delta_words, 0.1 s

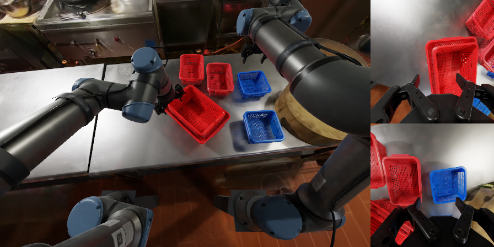R 349 561 624, 0 100 -1, 100 0 -3, 88. L -66 573 361, 14 98 14, 76 -20 62, 88. Camera 768, -1 90 43, 100 1 0

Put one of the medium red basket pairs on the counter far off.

R right 0 L right 34 down 26 near 18 tipnear 2 ccw 3
